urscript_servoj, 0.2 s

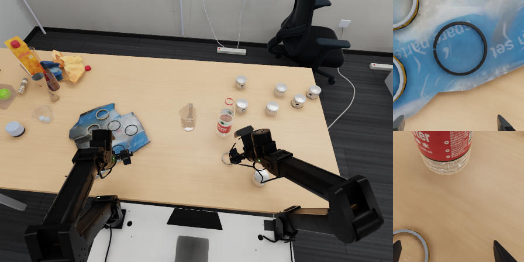R joints 28 72 30 -2 0 -4, 294 -156 50, 60 33 -73, 48 -88 1, 72. L joints 7 49 30 -44 -5 -12, 199 343 55, 40 14 -91, 34 -94 0, 72. Camera -158 1 867, 54 3 -84, 6 -100 1
servoj([0.4808, 1.2636, 0.5311, -0.0398, -0.0021, -0.0660]) # right
rq_move(45) # right
servoj([0.1269, 0.8547, 0.5242, -0.7663, -0.0941, -0.2076]) # left
rq_move(46) # left

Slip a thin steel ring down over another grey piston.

servoj([0.5936, 1.2632, 0.4831, 0.0056, 0.0357, -0.0312]) # right
rq_move(43) # right
servoj([0.2925, 0.8703, 0.5353, -0.7548, -0.0461, -0.1160]) # left
rq_move(45) # left
